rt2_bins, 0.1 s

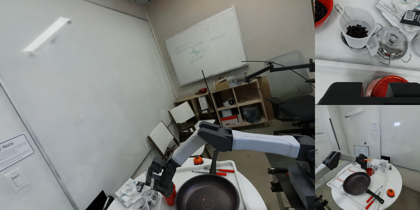R 626 -23 80, 62 -4 -78, 17 -97 18, 7. Camera 212 572 709, 41 -89 -20, -88 -33 -35

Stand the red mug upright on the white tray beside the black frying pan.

0 128 128 128 128 128 128 149
